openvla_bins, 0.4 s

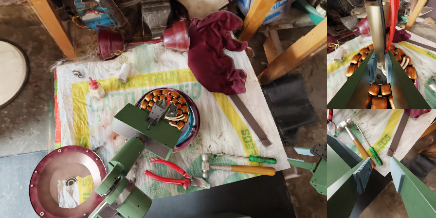R 362 129 622, -37 5 93, 62 -73 29, 33. L 3 -4 646, 38 -49 78, 88 46 -13, 14. Camera 743, 4 -34 -94

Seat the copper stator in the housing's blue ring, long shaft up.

128 128 128 128 128 128 100 129 133 131 128 128 128 0
